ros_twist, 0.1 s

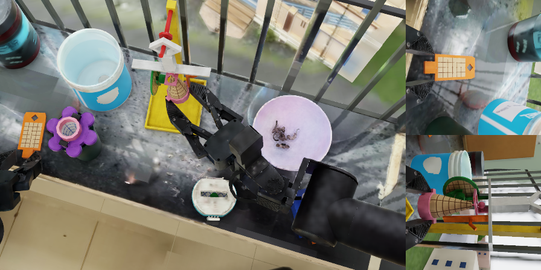R 492 9 100, 87 48 -11, 48 -88 2, 39. L 459 333 21, 58 -16 -80, -27 -96 0, 39. Camera 174 34 891, 28 -6 -96, -21 -98 0

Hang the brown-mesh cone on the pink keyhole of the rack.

right_twist: {linear: {x: 0.000, y: 0.000, z: 0.000}, angular: {x: 0.00, y: 0.00, z: 0.00}}
right_gripper: {position: 0.000}
left_twist: {linear: {x: 0.000, y: 0.000, z: 0.000}, angular: {x: 0.00, y: 0.00, z: 0.00}}
left_gripper: {position: 0.033}
